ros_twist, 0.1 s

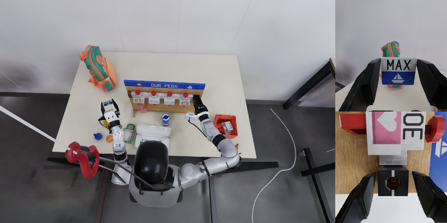R 409 -182 221, 94 34 0, 0 0 100, 49. L 346 271 258, 88 41 23, 42 -91 0, 47. Camera -107 -45 1069, 46 1 -89, 4 -100 1

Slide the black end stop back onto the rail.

right_twist: {linear: {x: 0.000, y: 0.000, z: 0.000}, angular: {x: 0.00, y: 0.00, z: 0.00}}
right_gripper: {position: 0.052}
left_twist: {linear: {x: 0.000, y: 0.000, z: 0.000}, angular: {x: 0.00, y: 0.00, z: 0.00}}
left_gripper: {position: 0.002}
